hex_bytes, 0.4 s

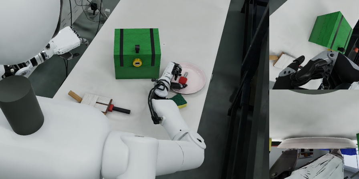R 206 926 814, 83 49 26, -30 0 95, 56, tips 10 92 191, 9 174 202, -6 116 148, -24 121 145, -43 126 152. L -199 721 786, 51 79 33, 71 -61 36, 40, tips 36 99 188, 39 169 198, 43 120 148, 60 122 142, 74 130 132. Camera 938, 0 77 63, 100 0 0

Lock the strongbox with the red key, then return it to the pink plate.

8008027FD7FD8137FEE267FE84B8007F87A27F9800800800800800800800800800800800800800800800869800800800800800800800800800800800800800800800
